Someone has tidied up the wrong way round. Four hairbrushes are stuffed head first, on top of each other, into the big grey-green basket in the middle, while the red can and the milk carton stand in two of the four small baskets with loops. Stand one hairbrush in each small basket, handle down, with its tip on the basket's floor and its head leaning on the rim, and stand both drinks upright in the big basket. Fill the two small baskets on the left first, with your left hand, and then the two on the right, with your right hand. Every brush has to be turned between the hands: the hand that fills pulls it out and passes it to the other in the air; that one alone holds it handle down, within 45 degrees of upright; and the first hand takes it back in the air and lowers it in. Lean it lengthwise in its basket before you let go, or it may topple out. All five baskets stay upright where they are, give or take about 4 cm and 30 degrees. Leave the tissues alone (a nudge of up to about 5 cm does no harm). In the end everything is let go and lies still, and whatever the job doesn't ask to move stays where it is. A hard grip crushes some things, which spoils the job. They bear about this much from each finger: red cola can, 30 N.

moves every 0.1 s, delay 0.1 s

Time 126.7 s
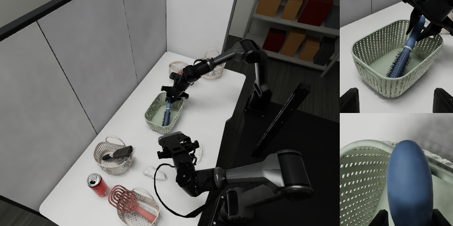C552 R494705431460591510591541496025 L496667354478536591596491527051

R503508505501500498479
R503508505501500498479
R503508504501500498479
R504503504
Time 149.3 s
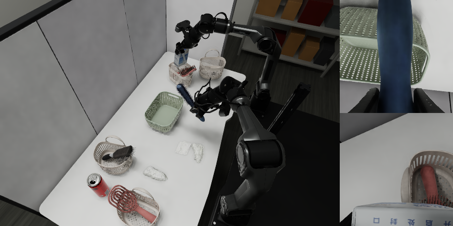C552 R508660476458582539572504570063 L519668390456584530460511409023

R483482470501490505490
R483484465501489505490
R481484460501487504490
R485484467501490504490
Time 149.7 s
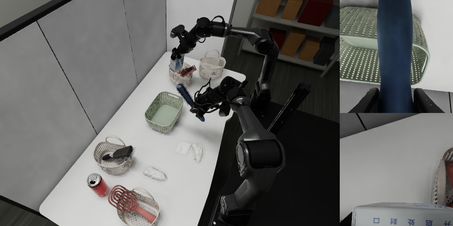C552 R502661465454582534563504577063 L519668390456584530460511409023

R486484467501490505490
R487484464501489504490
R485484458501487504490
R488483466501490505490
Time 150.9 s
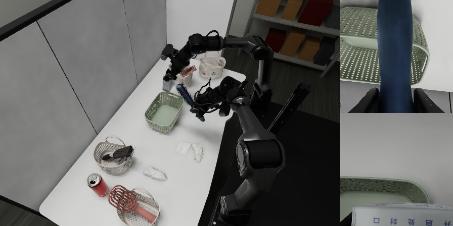C552 R492665434448583520536500593063 L519668390456584530460511409023

R497482481499495505490
R498481485499496505490
R499481488499496505490
R499480488499497505490
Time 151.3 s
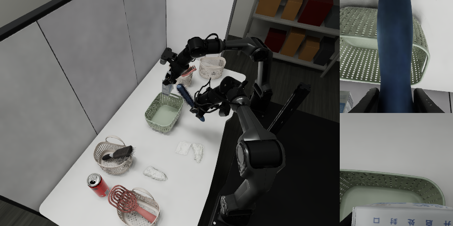C552 R492665430447583518532500595063 L519668390456584530460511409023

R499480487499496505490
R498481487499496505490
R499481489499497505490
R499480492499498505490
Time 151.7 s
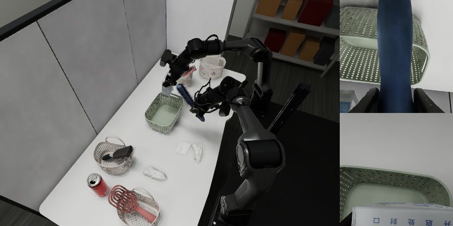C552 R491665428447583517530499595063 L519668390456584530460511409023

R499480494499498506490
R500480496499499506490
R500480496499499505490
R500480496499499505490
R500481497499499505490
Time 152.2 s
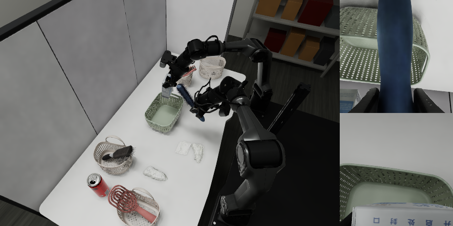C552 R491665426446583516529500596063 L519668390456584530460511409023

R500484499499499504490
R500489500499500503490
R500494500
hold
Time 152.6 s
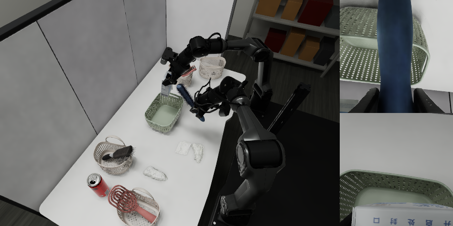C552 R491661426444581516529501596063 L519668389456584530460511409023

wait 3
R499509500499501499490
R499518500499503497490
R499532501498505495490
R499543502498507494490
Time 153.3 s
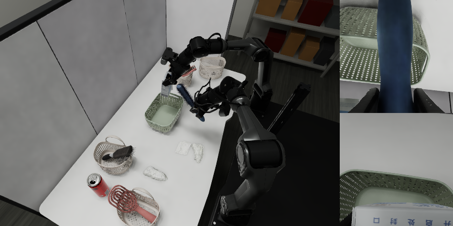C552 R491663426445582516530502595063 L519668389456584530460511409023

R498551502498508493490
R497555503498507493490
R497555504499506494490
R497554504499505495490
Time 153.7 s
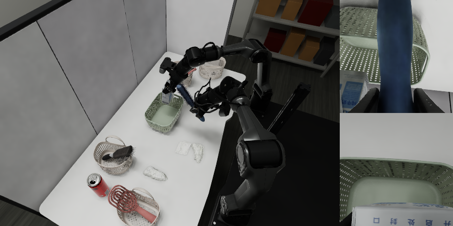C552 R492678425451586516536503593063 L519668389456584530460511409023

R498540504500504496490
R499539505501503497490
R499538505
R499540504
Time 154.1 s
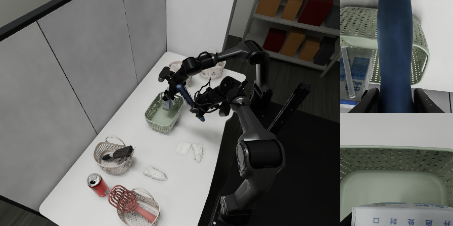C552 R491689425453587517539503592063 L519668389456584530460511409023

R499536504
R500532504
R500527505
R501524505
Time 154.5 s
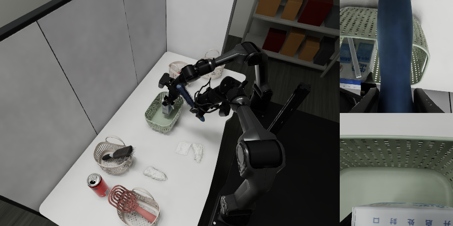C552 R491697425453587517539503592063 L519668389456584530460511409023

R501522505
R502520505
R502519505
R502519505
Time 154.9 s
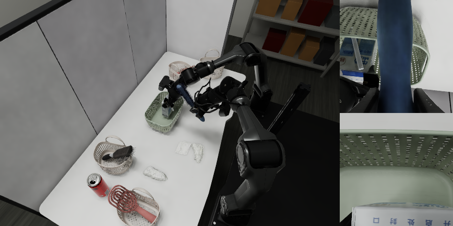C552 R491701425453587517539503592063 L519668389456584530460511409023

R502519505
R502518505
R502515505
R502513505
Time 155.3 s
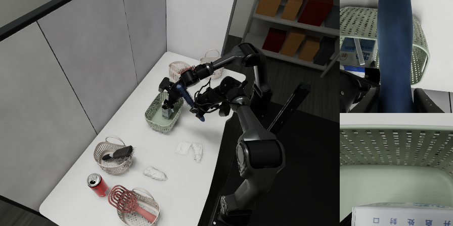C552 R491703425453586517539503592063 L519668389456584530460511409023

R503511505
R503511505
R503511505501501498524
R502509504501501498524
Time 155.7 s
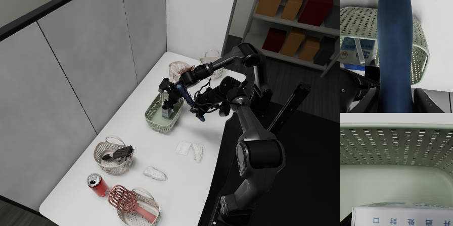C552 R491704426453587518540503592071 L519668389456584530460511409023

R502506503500501498516
R504507502
R504507501
R503506500
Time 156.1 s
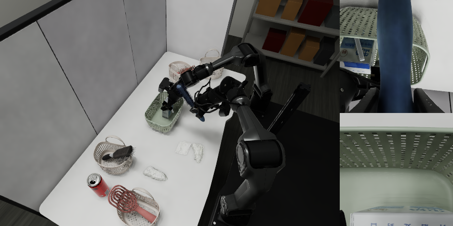C552 R490704426453586518540503592086 L519668389456584530460511409023

R503505500
R503504500
R503502500
R502501500
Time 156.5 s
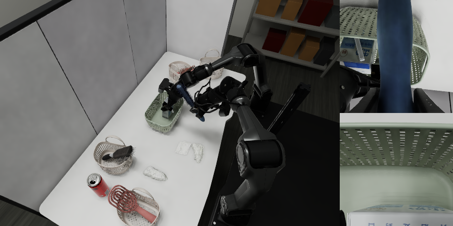C552 R491705426454587518540502591086 L519668389456584530460511409023

hold
hold
hold
hold
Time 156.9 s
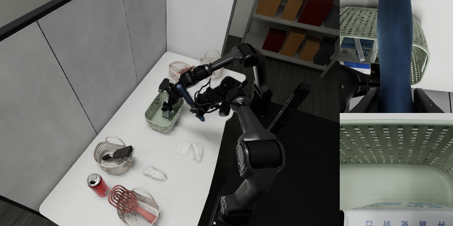C552 R491705426455587518541502591086 L519668389456584530460511409023

R501496499
R502493499
R506481497
R508469496
R510456494
R511449491499499503500
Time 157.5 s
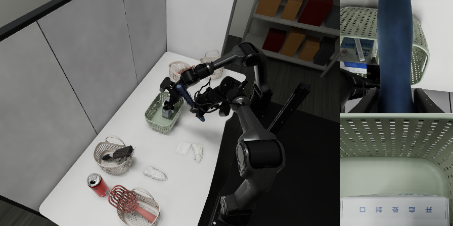C552 R494700426457588519541500591086 L519668389456584530460511409023

R510450491499499504500
R512452490499498504500
R514452489499498505500
R515451489498497505500
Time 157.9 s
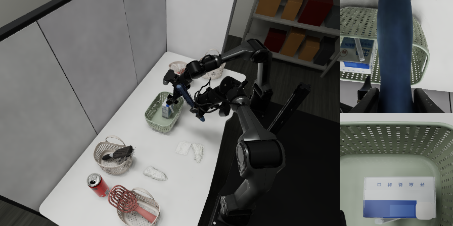C552 R499687424455588518540501592086 L519668389456584530460511409023

R510462491498498505500
R512463491498497506492
R516462489498496507492
R520457487497495507494
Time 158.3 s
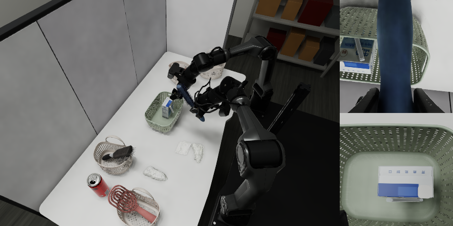C552 R503676421451586516538505592079 L519668389456584530460511409023

R515468490498496506500
R518470491498496506500
R522469491497495506500
R526463490497494507500
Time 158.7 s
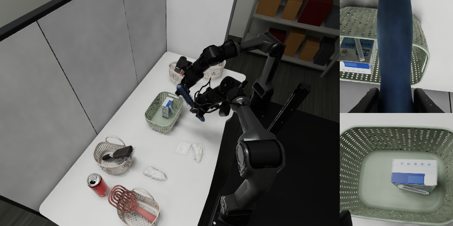C552 R508667418446583511533509594078 L519668389456584530460511409023

R519470492498495506500
R520471492497495506500 L499500503500500501490
R524470493497495506500 L497501507500501502490
R528466492497494507500 L496501509
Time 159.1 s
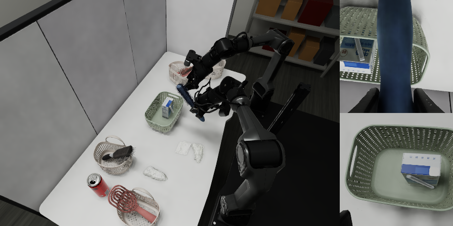C552 R515658416441580506528513595078 L518668390455584530459511409023

R523461494496494508500 L492503520499504505490
R516460497496494508500 L488505530499505507490
R503466500497495506500 L484507539499507510490
R494471502498496505500 L483507541500508510490
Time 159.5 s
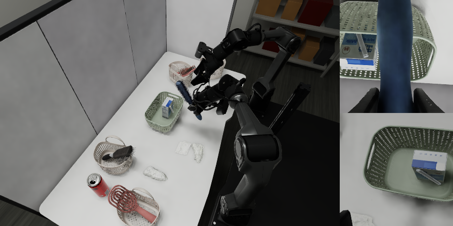C552 R521647415436577499520518596078 L516670396451582530455506411023

R489477503499498504500 L483506538500507509490
R491485503 L487503527501505506490
R491492502 L489503522501504505490
R491494502 L490503519501504505490
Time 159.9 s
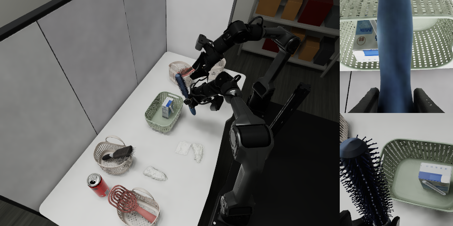C552 R518642416434575498518519596078 L513672405447578533449501414023

R491494501 L490503519500504505490
R492494501 L491502518500503504490
R493494501 L492502516501502503490
R494494501 L493501513501502502490
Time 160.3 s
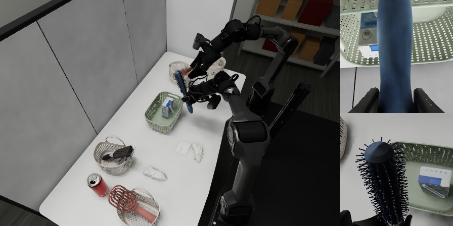C552 R516642416434575498518519596078 L511673410445576534446498416023

R495494500 L494501511501502502490
R497495500 L493501512501502503490
R498495500 L493502512501502503490
R498496500 L494502511501502502490
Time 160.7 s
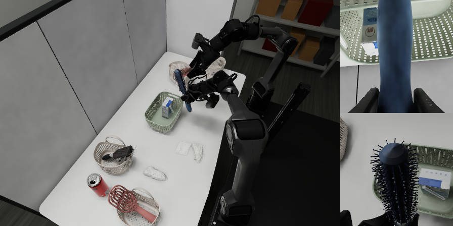C552 R516642416434575498518519596078 L510674412444575534445497417023

R498496500 L495501508
R498496500 L496499506
R498497500 L496499505
R499498500 L497499505
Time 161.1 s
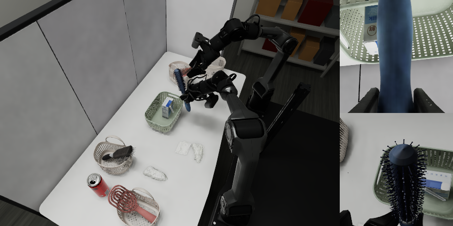C552 R515641416433575498518520596078 L510675413443575535444496417023

L497499505
L497500504
L498500502
hold
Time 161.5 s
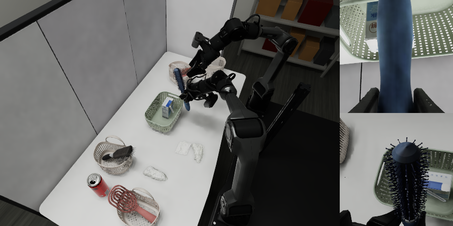C552 R515641416433574498518520596078 L509674414444574536444497417023

hold
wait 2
R496503500
R493506500
R485513500501499500500
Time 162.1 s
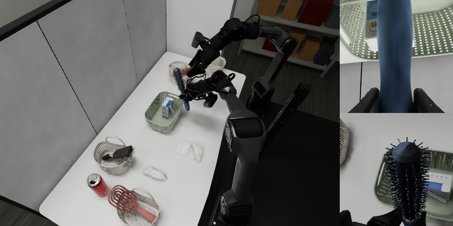C552 R514641417433574497518520596078 L509674414443574536444497417023

R479519500
R484517500
R486517499
R487515499501499499500
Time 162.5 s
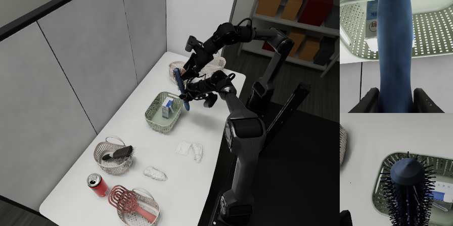C552 R509645417433574498518519597078 L509674414443574536444497417023

R487515499
R491512500
R493510500
R494509500
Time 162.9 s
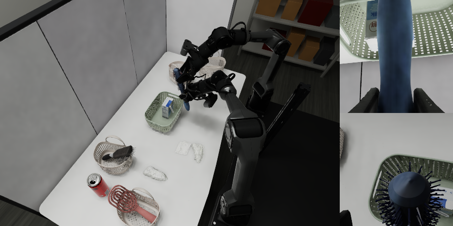C552 R505649417433574498517518597078 L509674414443574536444497417023

R494510499
R494510499
R495509499
R495509500
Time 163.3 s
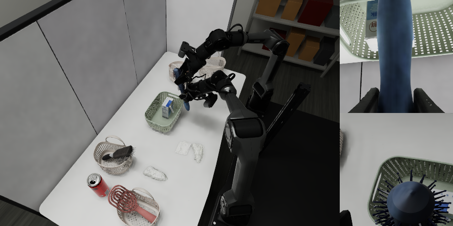C552 R503651417433574498517518597078 L509674414443574536444497417023

R495509500
R497507500
R499505500
R500503500500500499460
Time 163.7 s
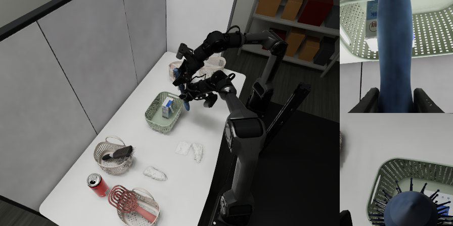C552 R502653417433574498517518597078 L509674414443574536444497417023

R501503500500500499460
R501503500500500499460
R501502500500500499460
R501502499500500499461
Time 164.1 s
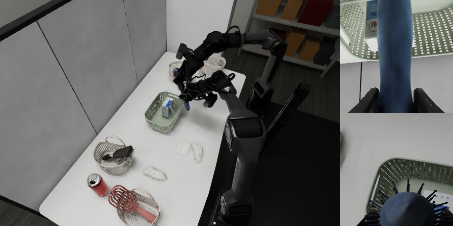C552 R501653417433575498517518597040 L509674414443574536444497417023

R501502499500500500461
R501502499500500500461
R501502499
hold
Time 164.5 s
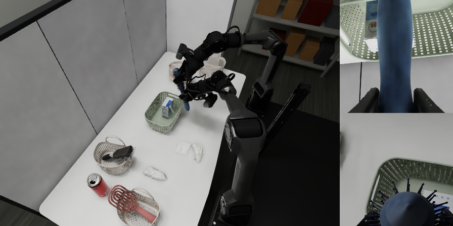C552 R501653417433575498517518597040 L508675414443574536444497417023

hold
hold
L500499500500500500527
L500499500500500500527
L500499501500500500521
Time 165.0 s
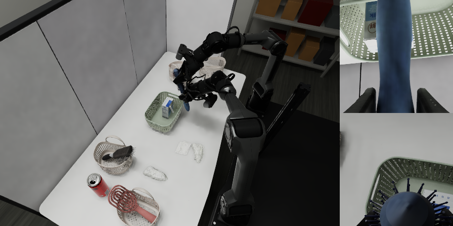C552 R502655417434575498517518597040 L508675414443574536444497417046

R499496501
R499495501
R499495501
R499495501
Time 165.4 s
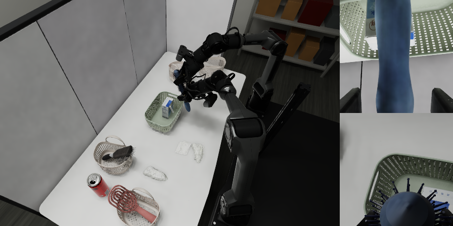C552 R502655417434575498517518597040 L508674415443574536444497417048

R499496501 L504496497
R499497501 L507492495
R498495505 L510485491501498499500
R496492510502500501490 L513478488501497498500
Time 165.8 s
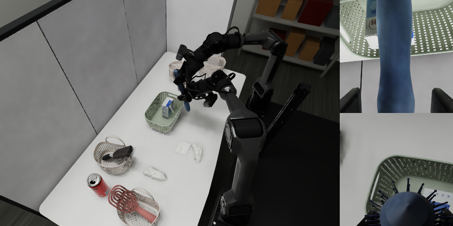C552 R502654417434575498517518597040 L509672414443574536444497417048

R492486520504501503490 L507478486503493495500
R488482529506501504490 L501481486504490493500
R490487525505501502490 L499489489503492494500
R490487527506501502490 L491495490504491493500
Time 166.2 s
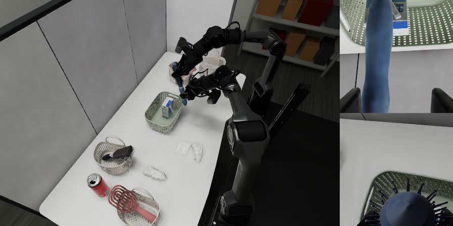C552 R499647424430571502518516597040 L510666411444575535449502414048

R490486530507501502490 L484499491505489492500
R489482535508501503490 L479500491506486491500
R492488525506501502490 L486499494505490493500
R493488526507501502490 L486500494505490493500
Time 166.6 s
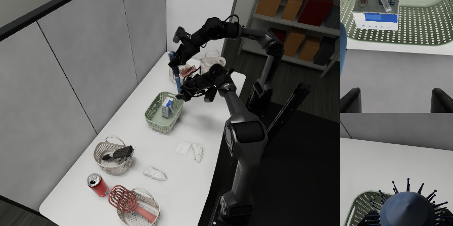C552 R496640434427568508520510598040 L503664409445576533460510409048

R493487530507501502490 L483503493505489492500
R493483536509502503490 L480503493506487491500
R495488528507502502490 L486503494504490493500
R496488528507502501490 L486504494504490493500
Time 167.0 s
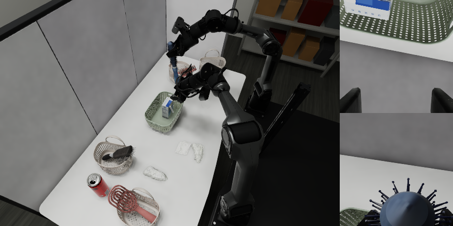C552 R494634443425564514522504598040 L497663407446578532471518406048

R497486532508502501490 L484504493505489492500
R498483538510502501490 L481504493506487491500
R498489528508501501490 L486505494504490493500
R500490529508502500490 L486504494505490493500
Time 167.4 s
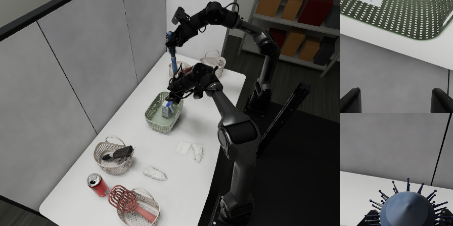C552 R494628453423561521524497597040 L490663405448580531482525405048

R501490533508503500490 L483503492506489492500
R503488539509504500490 L480502492507487491500
R507493543510504498490 L476501490508486491500
R510500544510505496490 L475501489509485490500
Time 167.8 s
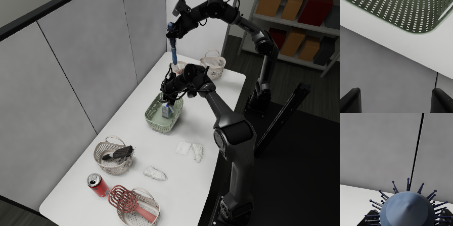C552 R495624464424558529528490595040 L483662402449581530495532405048

R509505538508504495490 L479502490508487491500
R511515534506504492490 L480501491508487491500
R514522533505505490490 L480501490508487492500
R516527533504505488490 L480501490509487492500
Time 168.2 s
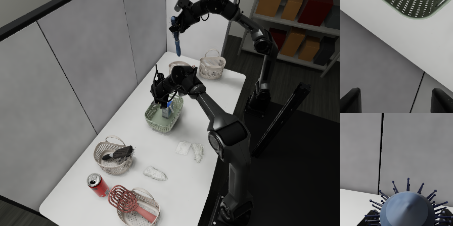C552 R499626475429560537532482593040 L474661399451581530511541409049

R520530532504505487490 L479500489509487492500
R523530531504505487490 L478499489510487492500
R525530530503505488490 L478498489510487492500
R519519521503503492490 L486500493507491494500
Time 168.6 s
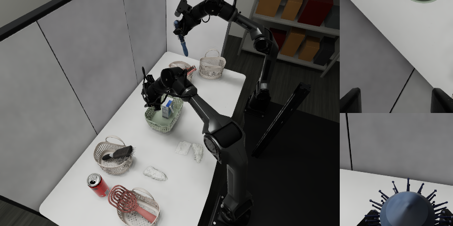C552 R504635484439568542535475590040 L467660395451582531524547415049

R520517520502503492490 L487500493507491494500
R522518521502503491490 L485500491508490494500
R527523525502504489490 L481498489510488493500
R521518519502503492490 L486499492508491494500
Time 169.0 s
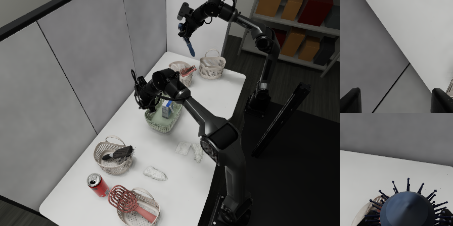C552 R512643492449573545537471588040 L459658390452581533536552423049

R523519517502503491490 L486500492508491494500
R527520518502503490490 L484501490508490494500
R531523521501503489490 L482501487510488493500
R524517517501502492490 L487501490508491494500
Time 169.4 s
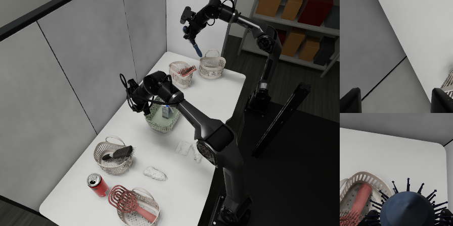C552 R519649498459578548537466587040 L453657386452581534546556432049

R525518515501502491490 L487503489507491493527
R529520515501503490490 L486505487508490493527
R534523517500503489490 L485508484508488491514
R526517513500502492490 L490508488506491493500
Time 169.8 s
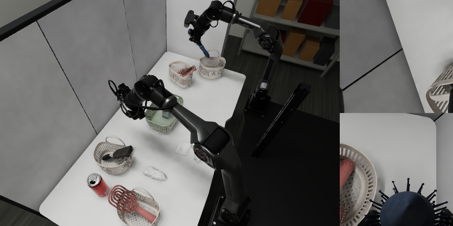C552 R528656502469582549537463585040 L448657380452581534556558441075

R527517512500502492490 L489513484507489491500
R530519512500502491490 L487518478508486489500
R526516511500502492490 L490517482507488489500
R520512509501501493490 L488519478507487489500
